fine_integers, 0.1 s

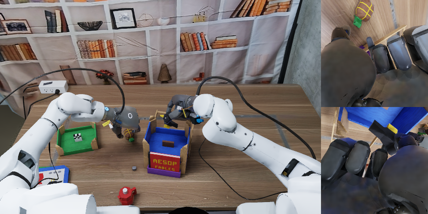R 535 6 223, -8 41 -91, -94 26 21, 17, tips -57 -150 229, -56 -177 229, -28 -136 138, -7 -141 132, 7 -152 120. L 582 171 106, 42 22 -88, 48 -88 1, 41, tips -67 142 222, -67 192 221, -32 148 126, -15 158 120, 5 162 111. Camera -182 47 963, 73 -2 -68, -4 -100 -1
53540,558,22344,-17108,23480,5824,1722,-5720,-15020,22938,-5629,-17717,22897,-2815,-13620,13769,-681,-14084,13245,685,-15223,12044,58152,17129,10631,-28504,-7299,-7147,4078,-6738,14195,22179,-6720,19235,22136,-3162,14801,12555,-1546,15760,12032,459,16192,11118

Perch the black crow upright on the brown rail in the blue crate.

52531,880,20543,-17477,23869,4252,0,-5722,-15017,22939,-5626,-17712,22895,-2816,-13623,13763,-681,-14085,13245,685,-15223,12043,60311,16221,8212,-28328,-6677,-5733,4373,-6728,14214,22176,-6709,19211,22133,-3164,14804,12549,-1549,15766,12023,459,16192,11118
